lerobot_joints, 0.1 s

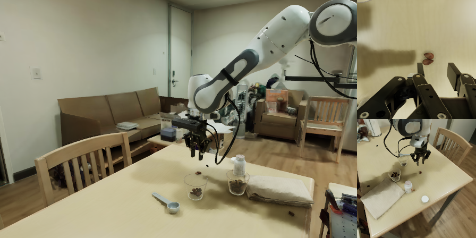R joints 2 27 -3 -109 2 136 99, 632 -13 91, 0 0 -100, 99 -17 0, 38. Camera 226 758 471, 53 -81 -24, -84 -55 0
{"j1.pos": 1.5, "j2.pos": 27.1, "j3.pos": -2.9, "j4.pos": -108.7, "j5.pos": 2.0, "j6.pos": 135.9, "j7.pos": 98.7, "grip.pos": 43}

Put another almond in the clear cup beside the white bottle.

{"j1.pos": 1.9, "j2.pos": 29.8, "j3.pos": -3.4, "j4.pos": -108.3, "j5.pos": 2.1, "j6.pos": 138.0, "j7.pos": 101.8, "grip.pos": 42}
